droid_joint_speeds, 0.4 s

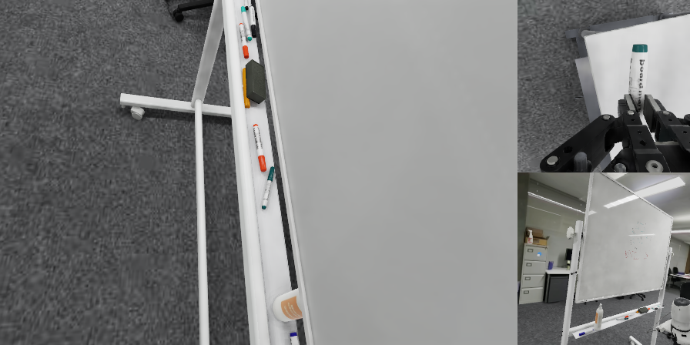R joints 46 -16 32 -167 10 141 -103, 80 260 73, -4 -23 -97, -17 -96 24, 15. Camera 838 514 708, -32 -45 -84, -95 10 31

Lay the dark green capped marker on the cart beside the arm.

[-0.13, 0.34, 0.07, -0.07, -0.25, 0.38, 0.18, 1.00]
